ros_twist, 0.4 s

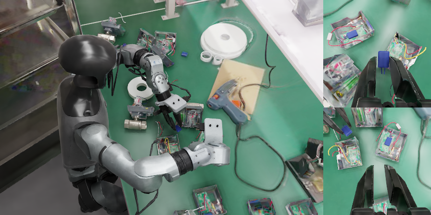R 320 -176 132, 10 58 -81, 94 -32 -12, 15. L 270 -55 90, 22 -63 -75, -93 -36 3, 19. Camera 74 -572 972, 15 56 -82, 96 -27 0

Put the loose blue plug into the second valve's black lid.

right_twist: {linear: {x: 0.000, y: 0.000, z: 0.000}, angular: {x: 0.00, y: 0.00, z: 0.00}}
right_gripper: {position: 0.016}
left_twist: {linear: {x: -0.027, y: -0.016, z: -0.031}, angular: {x: -0.01, y: -0.02, z: -0.02}}
left_gripper: {position: 0.000}
